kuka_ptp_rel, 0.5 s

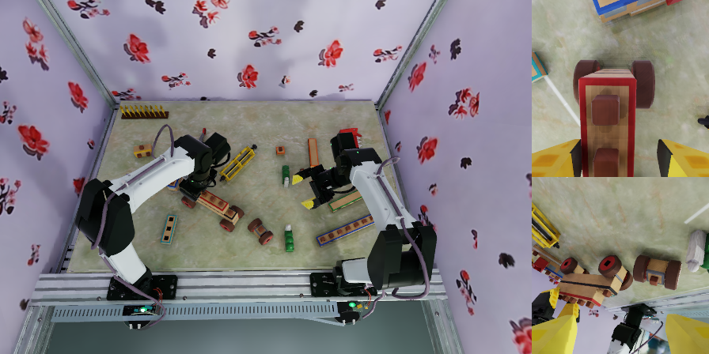R joints 6 80 63 -66 -40 65, 240 -172 160, 3 65 -76, -83 -41 -38, 57. L joints -36 102 83 -72 -15 -95, 283 147 109, 12 22 -97, 85 -53 -1, 48. Camera -121 -44 912, 48 -3 -88, -2 -100 2

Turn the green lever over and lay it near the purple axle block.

R: PTP_REL {A1 -0.47, A2 0.75, A3 -3.54, A4 6.15, A5 15.95, A6 -1.29}
L: PTP_REL {A1 -0.28, A2 0.02, A3 1.73, A4 -1.77, A5 0.01, A6 -0.29}
L: GRIP(48.0)
